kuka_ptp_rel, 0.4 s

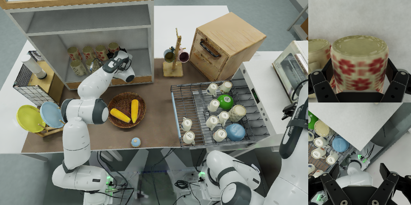R joints -34 -46 -10 -115 -9 69 4, 137 -585 431, -1 0 -100, -73 -68 1, 88. L joints -10 42 -7 -79 122 136 -129, 897 279 184, 91 40 -9, 40 -92 -3, 81. Camera -89 18 1090, 49 -2 -87, -5 -100 0

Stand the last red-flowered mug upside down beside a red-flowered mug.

R: GRIP(88.0)
L: PTP_REL {A1 -0.02, A2 -0.11, A3 0.15, A4 -0.10, A5 0.10, A6 0.37, A7 0.01}
L: GRIP(39.8)
